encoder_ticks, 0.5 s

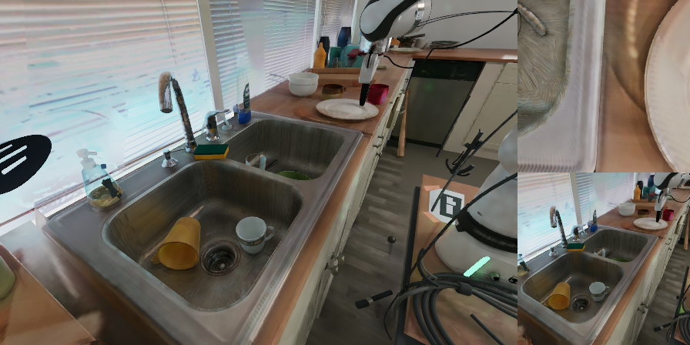R joints -29 -7 -13 -130 -6 127 3, 375 -343 108, 0 -5 -100, 7 -100 5, 40. Camera 252 562 381, 45 -68 -58, -85 -53 -4
1723,1971,1899,565,1984,3493,2081,40

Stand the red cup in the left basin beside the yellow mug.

1695,2038,1864,652,2009,3470,2008,40
